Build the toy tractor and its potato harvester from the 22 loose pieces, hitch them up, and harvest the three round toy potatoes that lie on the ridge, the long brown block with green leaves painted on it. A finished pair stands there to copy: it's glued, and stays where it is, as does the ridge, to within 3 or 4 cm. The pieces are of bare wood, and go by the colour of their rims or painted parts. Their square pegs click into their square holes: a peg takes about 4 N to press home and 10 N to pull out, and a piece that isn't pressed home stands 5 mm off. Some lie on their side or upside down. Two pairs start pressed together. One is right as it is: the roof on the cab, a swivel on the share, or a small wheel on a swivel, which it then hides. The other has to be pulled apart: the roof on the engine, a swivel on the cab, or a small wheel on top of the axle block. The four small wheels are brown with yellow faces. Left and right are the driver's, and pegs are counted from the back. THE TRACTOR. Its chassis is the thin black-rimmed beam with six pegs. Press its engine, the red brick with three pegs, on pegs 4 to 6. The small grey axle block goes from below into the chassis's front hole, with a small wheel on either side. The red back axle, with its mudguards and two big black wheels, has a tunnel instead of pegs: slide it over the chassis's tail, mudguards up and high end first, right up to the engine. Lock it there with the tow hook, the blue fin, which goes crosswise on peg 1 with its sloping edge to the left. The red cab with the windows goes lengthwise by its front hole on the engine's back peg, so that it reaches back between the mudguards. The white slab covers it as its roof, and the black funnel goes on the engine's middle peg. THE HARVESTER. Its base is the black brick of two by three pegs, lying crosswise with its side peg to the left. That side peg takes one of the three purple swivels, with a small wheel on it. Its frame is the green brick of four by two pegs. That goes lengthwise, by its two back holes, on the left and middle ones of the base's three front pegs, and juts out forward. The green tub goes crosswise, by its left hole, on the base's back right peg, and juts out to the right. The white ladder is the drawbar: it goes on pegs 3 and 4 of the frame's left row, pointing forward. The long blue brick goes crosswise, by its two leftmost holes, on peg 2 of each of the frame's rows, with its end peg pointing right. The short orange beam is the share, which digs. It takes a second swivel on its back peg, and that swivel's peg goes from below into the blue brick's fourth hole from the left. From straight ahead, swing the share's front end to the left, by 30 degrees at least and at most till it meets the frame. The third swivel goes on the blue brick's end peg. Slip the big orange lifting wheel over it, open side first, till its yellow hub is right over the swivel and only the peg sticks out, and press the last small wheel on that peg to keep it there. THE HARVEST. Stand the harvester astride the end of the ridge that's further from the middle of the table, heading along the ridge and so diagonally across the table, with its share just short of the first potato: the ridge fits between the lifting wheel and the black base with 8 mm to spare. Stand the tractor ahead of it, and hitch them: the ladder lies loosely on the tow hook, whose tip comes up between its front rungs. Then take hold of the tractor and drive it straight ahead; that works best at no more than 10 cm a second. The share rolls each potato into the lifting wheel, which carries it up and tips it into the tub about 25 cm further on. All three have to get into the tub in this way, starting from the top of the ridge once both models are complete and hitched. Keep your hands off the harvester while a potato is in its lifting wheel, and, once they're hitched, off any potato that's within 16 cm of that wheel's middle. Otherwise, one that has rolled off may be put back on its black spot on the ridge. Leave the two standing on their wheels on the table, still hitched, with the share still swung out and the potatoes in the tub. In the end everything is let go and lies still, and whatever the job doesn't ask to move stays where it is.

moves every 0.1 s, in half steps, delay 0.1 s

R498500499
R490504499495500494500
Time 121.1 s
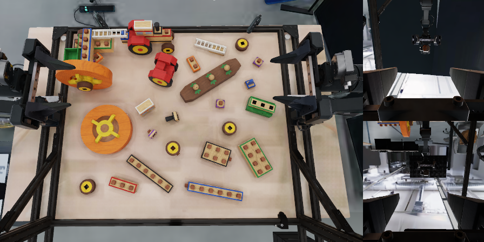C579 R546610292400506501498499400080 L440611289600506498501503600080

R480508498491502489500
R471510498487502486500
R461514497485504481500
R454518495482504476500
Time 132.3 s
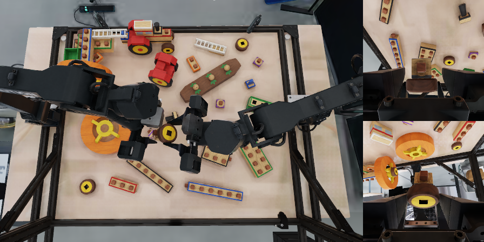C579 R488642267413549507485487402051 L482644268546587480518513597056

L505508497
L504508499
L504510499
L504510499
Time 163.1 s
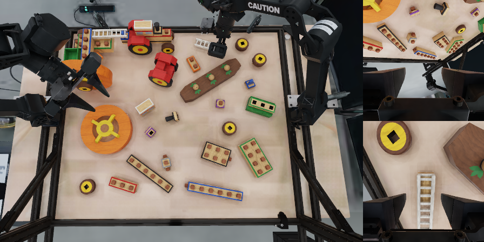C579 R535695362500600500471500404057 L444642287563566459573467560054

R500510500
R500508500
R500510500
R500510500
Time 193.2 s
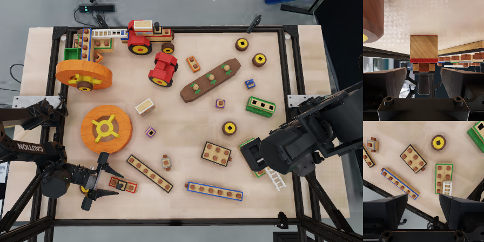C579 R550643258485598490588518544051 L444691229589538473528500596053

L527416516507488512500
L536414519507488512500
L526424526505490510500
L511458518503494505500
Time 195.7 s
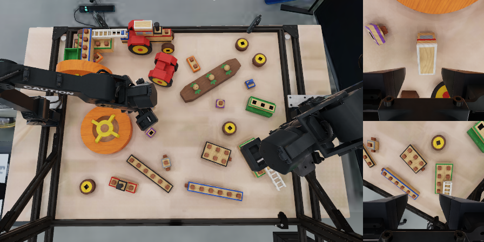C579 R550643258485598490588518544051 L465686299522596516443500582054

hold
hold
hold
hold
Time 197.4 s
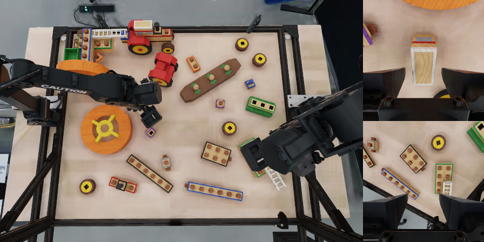C579 R550643258485598490588518544051 L467696301521597515441501581054

L499512502
L499512502
L502510501
L500510500
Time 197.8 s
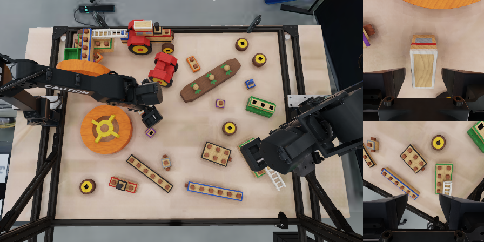C579 R550643258485598490588518544051 L467697301521597514441501581054

L500510500
L501510502
L501510502
L501508502
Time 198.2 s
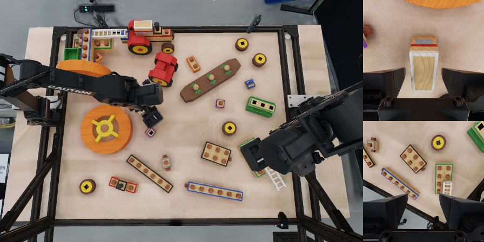C579 R550643258485598490588518544051 L467699302521597514441501581054

L500504500502500501460
L498504499502500501460
L500502500500500500460
L499502502500500500470
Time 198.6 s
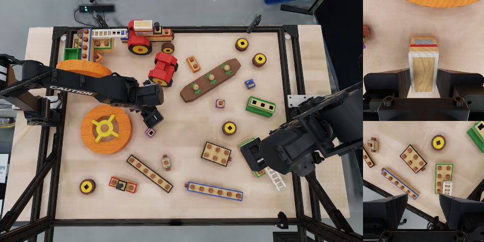C579 R550643258485598490588518544051 L468700302521597515441500581031

L500500500500500500469
L498502499500500500469
hold
hold
hold
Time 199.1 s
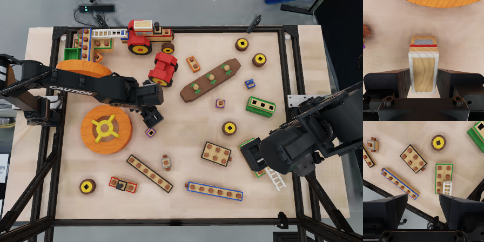C579 R550643258485598490588518544051 L468700302521597515441500581031

hold
L499472496499502502490
L501442488499504502490
L505424462500512500490
L504428437500520500490
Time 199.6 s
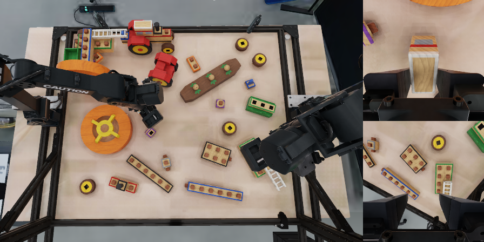C579 R550643258485598490588518544051 L468691299520597514444500583031

L502428421501526498490
L498430422501526498490
L490432422500526500490
L483432422500524500490
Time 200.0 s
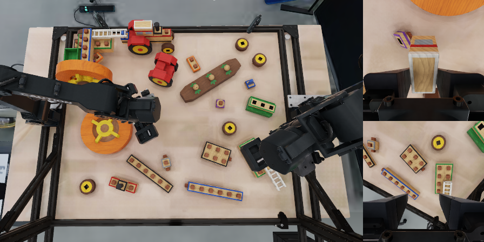C579 R550643258485598490588518544051 L468679285523597511457500591031

L479438429500522500490
L478444439501520498490
L487468467501512498490
L496488491
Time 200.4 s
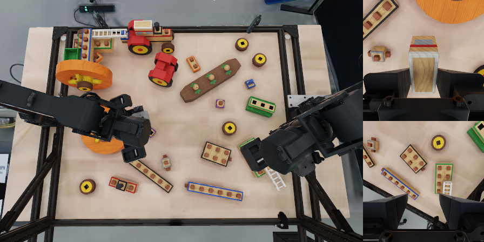C579 R550643258485598490588518544051 L464668272524597507472500596031

L499498502
hold
hold
hold
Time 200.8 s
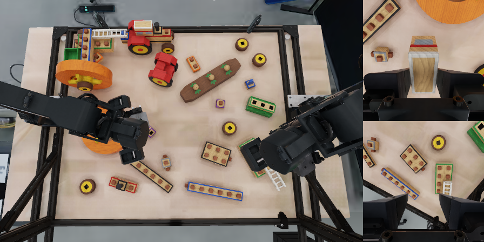C579 R550643258485598490588518544051 L464668272525597507472500596031

hold
L498502487498504499490
L486510450498516499490
L467520407500532500490
L447528376500546500490
L427532364500552500490
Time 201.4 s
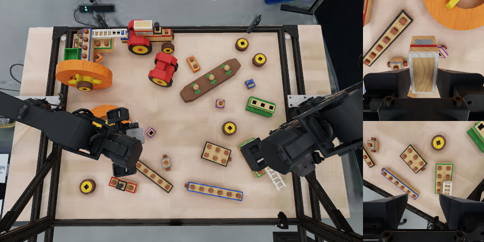C579 R550643258485598490588518544051 L460670260526596503487500599031

L414532366500552500490
L410530386500548500490
L421526414499540502490
L448516449500526500490
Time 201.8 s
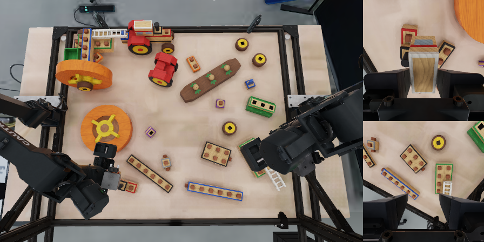C579 R550643258485598490588518544051 L443676236526596494521500598031

L477508479500510500490
L495500496
hold
hold
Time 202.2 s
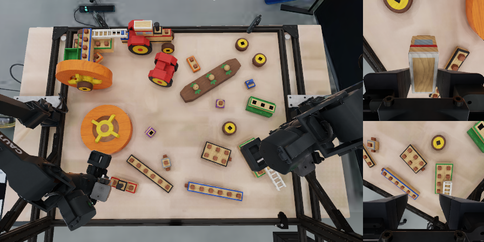C579 R550643258485598490588518544051 L439677231525596492529501596031

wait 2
L500510500
L501518498
L500516500
L500514500
L502516501
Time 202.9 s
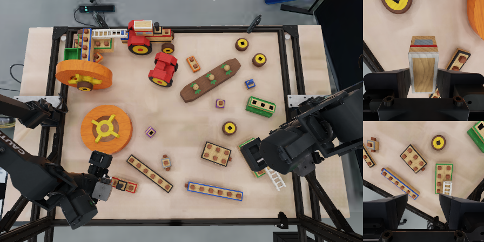C579 R550643258485598490588518544051 L439680231525596492529501596031

L500516500
L500516500498498499490
L500516500
L500516500
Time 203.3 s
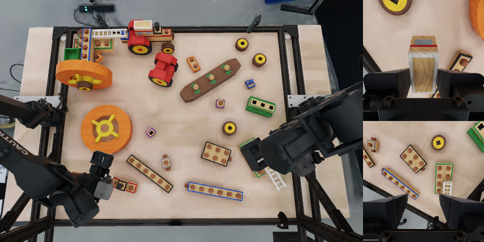C579 R550643258485598490588518544051 L439683231526596491529501596031

L500510500
L499510502
L500510500
L500512500
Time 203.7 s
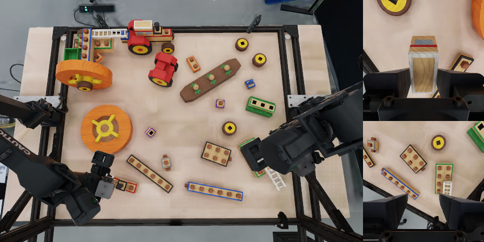C579 R550643258485598490588518544051 L439685232526596491528501596031

L500510500
L500510500
L501512498
L502512499
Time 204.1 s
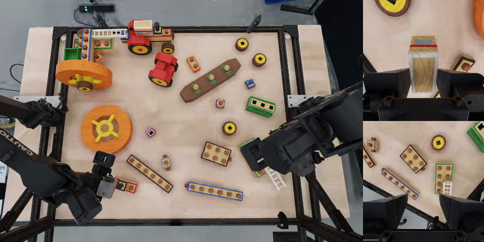C579 R550643258485598490588518544051 L439687231526596491528501596031

L502510499
L500508500
L500508500
L502508501
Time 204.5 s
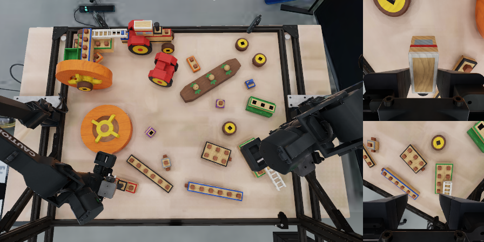C579 R550643258485598490588518544051 L439688231526596491528501596031

L502506501
L499506502
L498504501
hold
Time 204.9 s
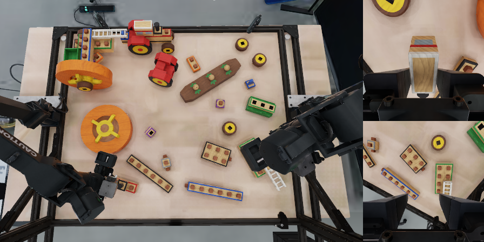C579 R550643258485598490588518544051 L439689231526596491528501596031

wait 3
L500504500
L498508499
L498508499
L499508502
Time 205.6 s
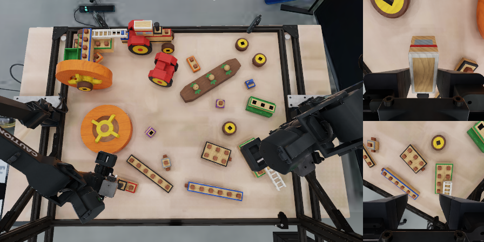C579 R550643258485598490588518544051 L439690232526596491528501596031

L500508500499500502490
L499510502
L499510502
L499510502
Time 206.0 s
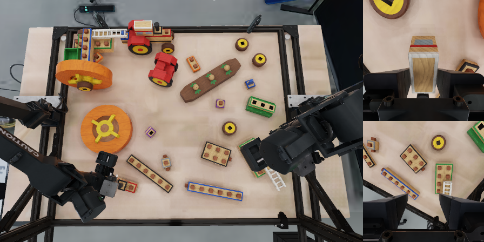C579 R550643258485598490588518544051 L439691231525596491528502596031

L498510501
L498506501
L499506502
L498506501
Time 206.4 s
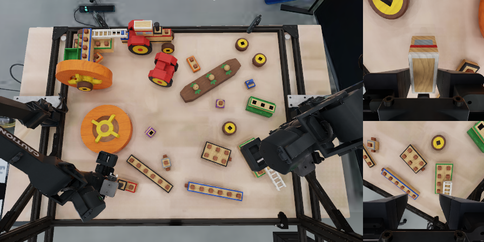C579 R550643258485598490588518544051 L439691232526596491528502596031

L498506501
L498506501
L499506504
L499506504
L498506501
L499506502
L500498500
L502492499499500498490
L503492497
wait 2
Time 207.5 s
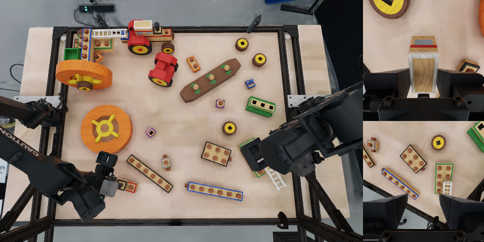C579 R550643258485598490588518544051 L439691231526596490528502596031

hold
L502502501
L500504500
L500504500500500500521
L500502500501500502521
L500500500502500501518
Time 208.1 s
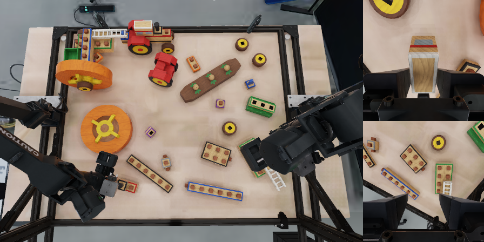C579 R550643258485598490588518544051 L439691231526596490528503596040

hold
hold
hold
hold
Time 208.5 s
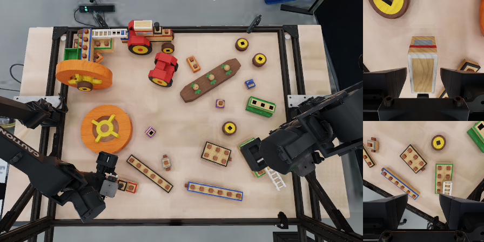C579 R550643258485598490588518544051 L439691231526596490528502596050

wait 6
L507502498500500500505
L511504497500500500505
L514504496
L512504495
L511504497
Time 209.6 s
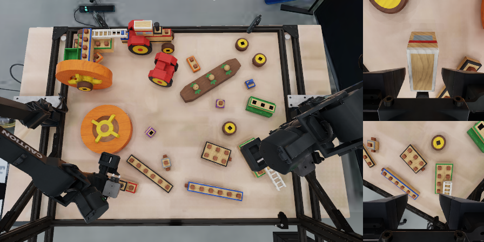C579 R550643258485598490588518544051 L441692231526596491528502596054

L509504496502500501500
L507502496
L507500496
L507502498
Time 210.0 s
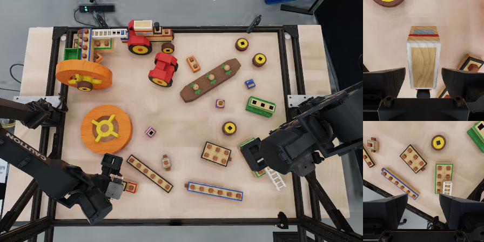C579 R550643258485598490588518544051 L443693230526596491528501596054

L509504498
L509504496
L509502496501500502500
L509502496
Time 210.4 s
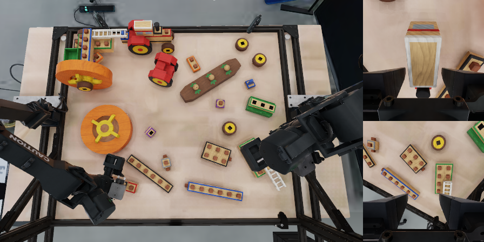C579 R550643258485598490588518544051 L445693230525596492528501596054

L509502496
L509504498
L507504498
L505502497500502500460
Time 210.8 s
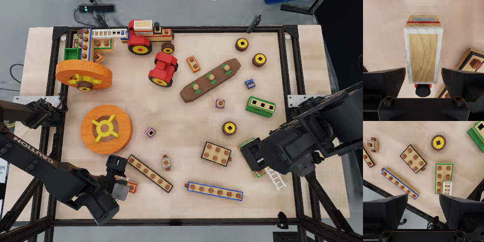C579 R550643258485598490588518544051 L447694229525597492528501596054

L501500498500502500460
L501498498500500500460
L500500500500500500470
L502500501500500500470
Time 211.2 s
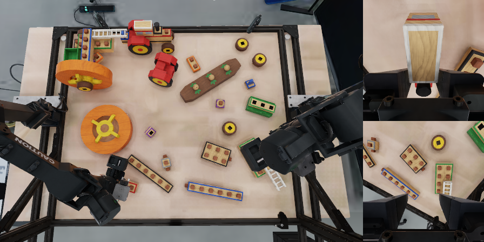C579 R550643258485598490588518544051 L447694229525597492529500596031

L500500500500500500470
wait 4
L502472501
L504442499
L522430496500508500490
L538440497502514501490
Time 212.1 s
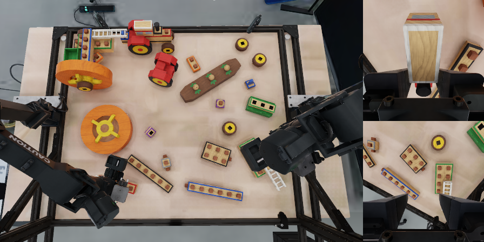C579 R550643258485598490588518544051 L448687229524597492529500596031

L530466496500510500490
L509490498
L496502499
hold
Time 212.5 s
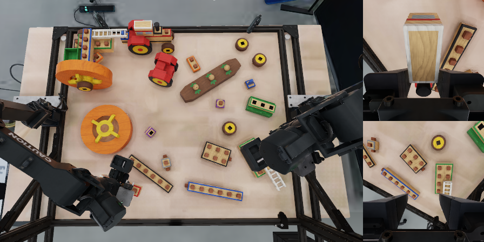C579 R550643258485598490588518544051 L453681228524597491534500594031

L511500499500504500490
L542500498502512501490
L579500500502522499490
L604504508501530498490
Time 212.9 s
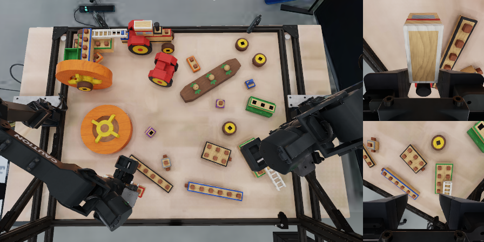C579 R550643258485598490588518544051 L458682228523597490539500592031

L610508516501532498490
L596510520501530498490
L564506517501520496490
L527504506501508498490
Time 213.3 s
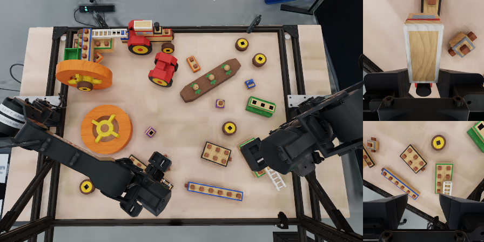C579 R550643258485598490588518544051 L478683231521597486557500583031

L504500499
hold
hold
hold
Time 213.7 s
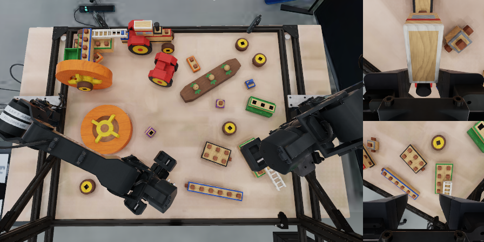C579 R550643258485598490588518544051 L479684231521597485558500581031

hold
L500504500
L498508499
L498510499500502500490
L498510499
L498510499
L500510500
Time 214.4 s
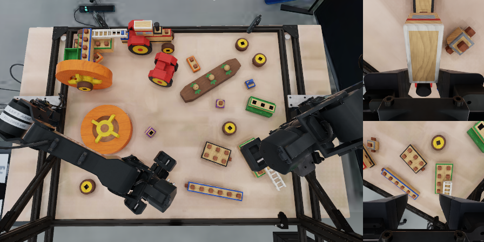C579 R550643258485598490588518544051 L479686231521597485558500581031

L500510500
L500508500
L498506501
L498506501499500502490
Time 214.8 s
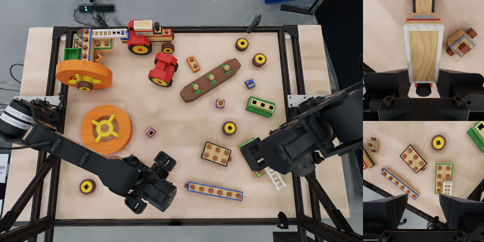C579 R550643258485598490588518544051 L479687231521597485558500581031

L498506501
hold
hold
hold
